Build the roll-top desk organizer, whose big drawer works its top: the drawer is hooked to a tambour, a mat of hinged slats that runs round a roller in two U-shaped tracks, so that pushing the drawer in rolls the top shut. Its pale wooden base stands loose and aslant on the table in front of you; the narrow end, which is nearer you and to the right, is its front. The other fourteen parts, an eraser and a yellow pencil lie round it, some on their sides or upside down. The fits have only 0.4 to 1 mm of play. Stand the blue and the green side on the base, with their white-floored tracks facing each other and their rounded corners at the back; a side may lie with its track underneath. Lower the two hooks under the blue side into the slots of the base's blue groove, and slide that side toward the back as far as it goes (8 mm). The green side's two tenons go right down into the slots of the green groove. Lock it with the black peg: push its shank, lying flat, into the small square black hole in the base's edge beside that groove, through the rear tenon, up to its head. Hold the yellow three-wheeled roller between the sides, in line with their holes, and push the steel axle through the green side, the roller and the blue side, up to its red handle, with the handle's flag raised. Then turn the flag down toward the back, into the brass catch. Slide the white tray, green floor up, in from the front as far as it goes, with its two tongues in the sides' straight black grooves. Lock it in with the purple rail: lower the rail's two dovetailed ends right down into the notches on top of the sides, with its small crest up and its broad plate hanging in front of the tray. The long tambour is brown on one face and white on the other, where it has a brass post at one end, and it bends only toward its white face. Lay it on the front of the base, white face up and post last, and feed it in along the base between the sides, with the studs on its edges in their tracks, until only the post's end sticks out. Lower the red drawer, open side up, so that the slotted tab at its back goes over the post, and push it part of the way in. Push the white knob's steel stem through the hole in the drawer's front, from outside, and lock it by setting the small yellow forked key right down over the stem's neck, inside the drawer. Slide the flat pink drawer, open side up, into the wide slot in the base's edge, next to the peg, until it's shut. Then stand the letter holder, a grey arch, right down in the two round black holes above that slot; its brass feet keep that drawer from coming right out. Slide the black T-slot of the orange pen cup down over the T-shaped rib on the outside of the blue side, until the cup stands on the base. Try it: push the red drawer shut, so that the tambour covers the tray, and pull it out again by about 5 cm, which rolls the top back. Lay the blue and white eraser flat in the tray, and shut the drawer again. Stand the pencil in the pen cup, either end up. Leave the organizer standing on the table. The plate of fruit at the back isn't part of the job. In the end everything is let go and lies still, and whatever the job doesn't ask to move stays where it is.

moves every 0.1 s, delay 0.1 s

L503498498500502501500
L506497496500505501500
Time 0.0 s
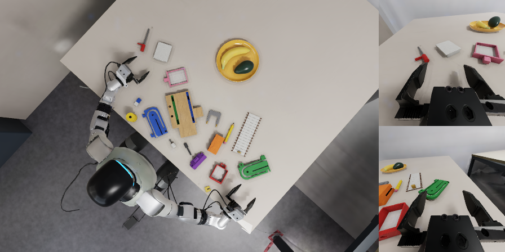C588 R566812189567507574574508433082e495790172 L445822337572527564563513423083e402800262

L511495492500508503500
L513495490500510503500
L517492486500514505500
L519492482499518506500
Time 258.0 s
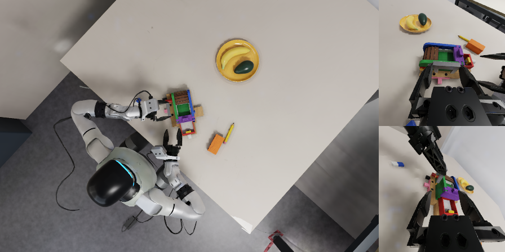C588 R482803259499521598586450512061e505781179 L479804282586550512516497401056e394778277

R496514497495498507500 L499515505502498503490
R496513497495498507500 L498511505502498502490
R496513497495498507500 L499510504
R495511497496499506500 L499508503
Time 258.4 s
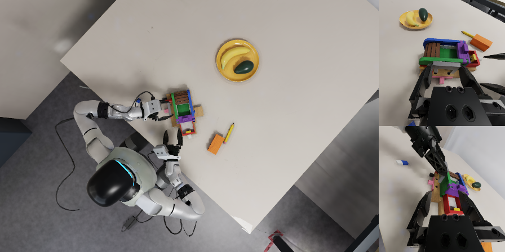C588 R482806259496524597588455515061e505781178 L480807283584552514517500401056e395780276

R496511497496499506500e496505496 L499506503
R496511497496499505500 L498504503
R498509498497499504500 L498503503
R497507499498499504500 L498503503
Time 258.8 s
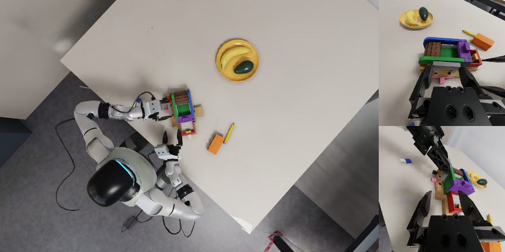C588 R481809259494528596590460517061e504782178 L480808283584552515517500401056e395781276

R497506498498499504500 L498503503
R497504498498499503500 L499501502
R498503498
R499503498
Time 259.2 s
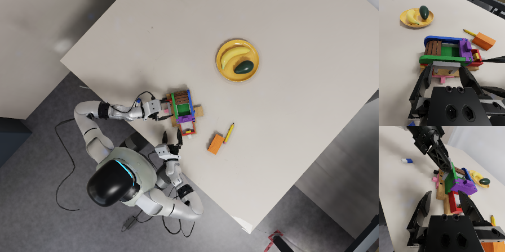C588 R481810259492529596591462519061e504783178 L479809284584552515518500402056e395781276

R499502498
R499502498
R499502498
R498501499
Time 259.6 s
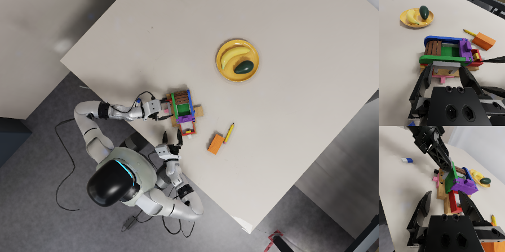C588 R481811259492529595591463519061e504783178 L479809284584552515518500402056e395781276

hold
hold
L501503500
L503505501
L503506501499500501490
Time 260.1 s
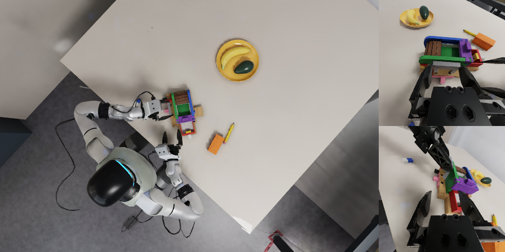C588 R481811259492530595591463519061e504783178 L480810284584552515518499402056e395781276

L502505501
L500503501
hold
hold
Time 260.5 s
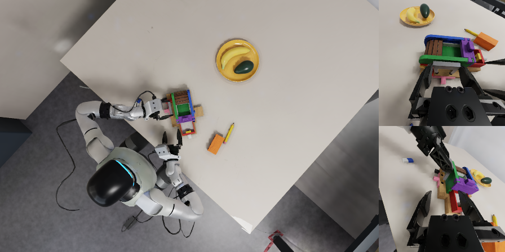C588 R480811259492530595591463519061e504783178 L480811284583553515519499402056e396782276

hold
L500501499
L500502498
L500502499
L500502499
L501503499
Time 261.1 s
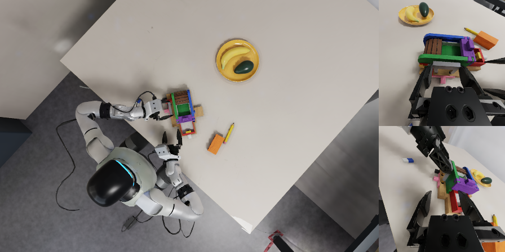C588 R480811259492530595591463519061e504783178 L480811284583554515518499402056e396782276

L501505500
L500506500
L500506500
L500507499
